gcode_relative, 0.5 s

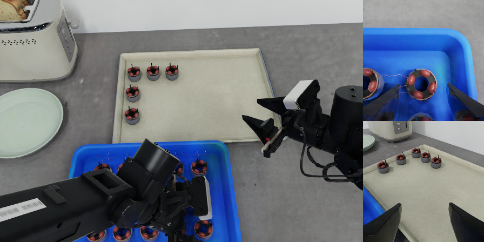R 440 -158 116, 67 66 -33, 70 -71 0, 51. L 244 -27 34, -3 -60 -80, -100 2 2, 49. Camera 74 14 604, 58 -4 -81, -7 -100 0

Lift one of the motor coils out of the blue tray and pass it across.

T1 G91 G1 X0.0 Y0.0 Z0.0 A0.0 B0.0 C0.0 S49.5
T2 G91 G1 X0.7 Y-2.0 Z-4.5 A0.1 B0.4 C0.0 S20.1
